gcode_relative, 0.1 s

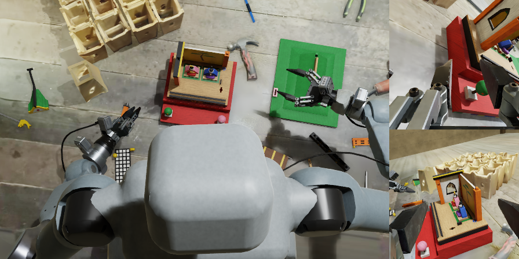R 369 -271 297, 43 88 -19, 89 -45 -9, 80. L 333 213 120, 77 -55 -32, -22 -70 68, 31. Camera 13 18 1544, 17 -1 -99, -3 -100 0

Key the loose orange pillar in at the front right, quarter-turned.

T1 G91 G1 X0.0 Y0.0 Z0.0 A0.0 B0.0 C0.0 S80.2
T2 G91 G1 X-12.6 Y13.4 Z-10.7 A5.6 B-1.2 C-0.1 S32.4
